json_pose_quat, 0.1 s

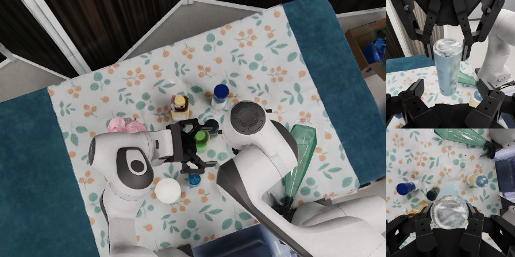R 303 -39 383, 2 -4 -100, -98 21 -2, 52. L 309 25 365, -16 -87 -46, -98 18 0, 85. Camera 156 137 1591, 17 -6 -98, -30 -95 1
{"right": {"position": [0.303, -0.039, 0.383], "rotation": [0.005, 0.628, -0.778, 0.020], "gripper": 0.052}, "left": {"position": [0.309, 0.025, 0.365], "rotation": [0.398, 0.545, -0.659, 0.332], "gripper": 0.085}}

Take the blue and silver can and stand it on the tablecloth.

{"right": {"position": [0.297, -0.029, 0.392], "rotation": [0.002, 0.635, -0.772, 0.001], "gripper": 0.012}, "left": {"position": [0.300, -0.005, 0.346], "rotation": [0.397, 0.543, -0.663, 0.328]}}
